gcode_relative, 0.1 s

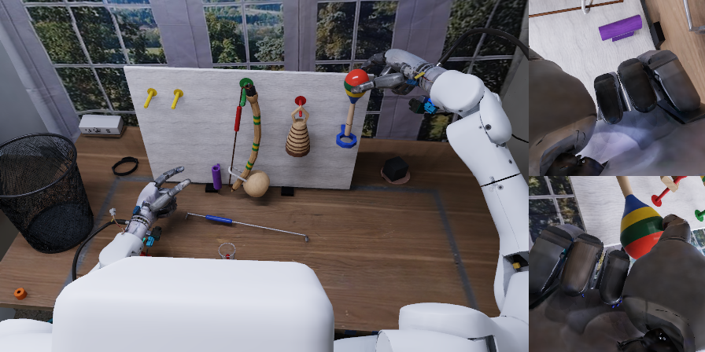R 671 -256 435, 23 67 -71, -95 32 -1, 53, tips -50 -138 228, -49 -207 229, -17 -149 123, 4 -150 118, 19 -160 112. L 634 176 152, 37 -93 8, 84 29 -46, 94, tips -82 106 223, -87 221 220, -34 144 125, -13 145 122, 3 153 114. Camera -144 -37 954, 71 0 -71, 0 -100 0

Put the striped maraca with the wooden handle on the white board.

T1 G91 G1 X-0.6 Y0.9 Z-13.2 A0.0 B0.0 C0.0 S8.7
